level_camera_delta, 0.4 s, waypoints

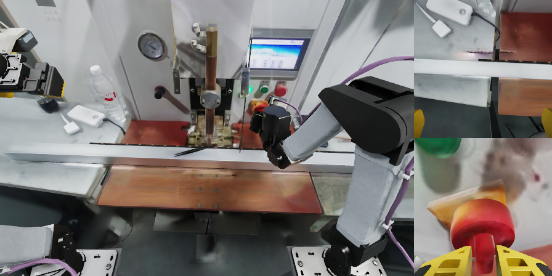R 197 475 535, 5 25 97, 96 26 -12, 16. L -365 246 348, -2 89 46, 100 1 2, 93. Camera 561, 0 75 67, 100 0 0

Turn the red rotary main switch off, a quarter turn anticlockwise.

R498500500497486453484
